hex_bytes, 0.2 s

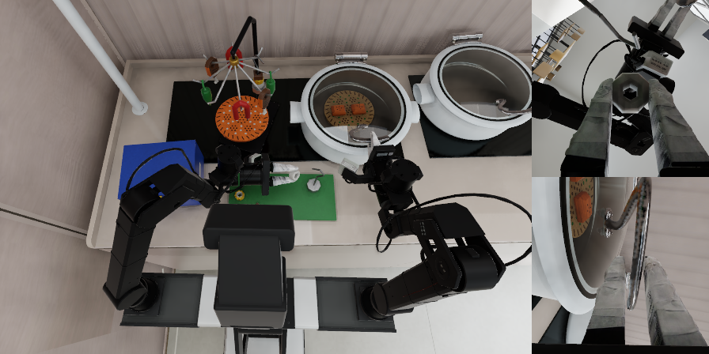R 271 668 375, -6 20 98, -2 -98 20, 16. L 61 706 292, 99 10 6, 4 -78 62, 27. Camera 844, -1 93 37, 100 1 0

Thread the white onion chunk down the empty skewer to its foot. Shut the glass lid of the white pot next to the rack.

800800800800800800D9783181F8387A881D715D8A
